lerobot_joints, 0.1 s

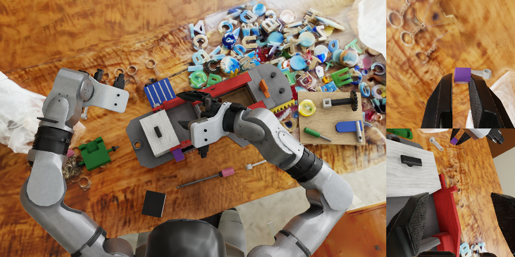R joints -80 -59 49 -10 36 13 40, 316 29 157, 28 87 -41, 73 9 68, 60. L joints -120 66 -112 32 -24 -3 -78, 357 229 89, 19 2 -98, -96 21 -19, 13. Camera 117 -2 846, 23 1 -97, 4 -100 0
{"right_j1.pos": -80.2, "right_j2.pos": -58.5, "right_j3.pos": 48.8, "right_j4.pos": -10.2, "right_j5.pos": 35.7, "right_j6.pos": 12.9, "right_j7.pos": 39.9, "right_grip.pos": 72, "left_j1.pos": -119.9, "left_j2.pos": 65.6, "left_j3.pos": -111.9, "left_j4.pos": 31.9, "left_j5.pos": -24.2, "left_j6.pos": -2.9, "left_j7.pos": -77.8, "left_grip.pos": 15}

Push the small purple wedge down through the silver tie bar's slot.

{"right_j1.pos": -80.2, "right_j2.pos": -58.5, "right_j3.pos": 48.9, "right_j4.pos": -9.5, "right_j5.pos": 35.1, "right_j6.pos": 12.6, "right_j7.pos": 39.7, "right_grip.pos": 73, "left_j1.pos": -121.6, "left_j2.pos": 65.6, "left_j3.pos": -109.8, "left_j4.pos": 31.1, "left_j5.pos": -28.4, "left_j6.pos": 1.4, "left_j7.pos": -79.1, "left_grip.pos": 0}
